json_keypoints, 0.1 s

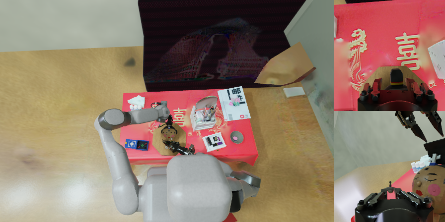R 364 66 183, 50 85 -15, 75 -51 -42, 15. L 531 38 242, 24 -11 -96, -13 -99 8, 52. Camera 37 33 1491, 41 0 -91, -3 -100 -2
{"right": {"points": [304.2, -36.9, 201.3, 350.7, 74.7, 190.8, 377.2, 56.6, 175.9]}, "left": {"points": [501.5, 51.1, 357.9, 525.9, 2.3, 245.1, 535.5, 73.4, 239.4]}}

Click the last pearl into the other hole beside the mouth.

{"right": {"points": [300.6, -33.2, 200.0, 353.6, 74.9, 189.7, 373.5, 60.1, 175.7]}, "left": {"points": [514.9, 32.6, 338.1, 537.2, -11.1, 222.8, 544.0, 60.7, 219.5]}}
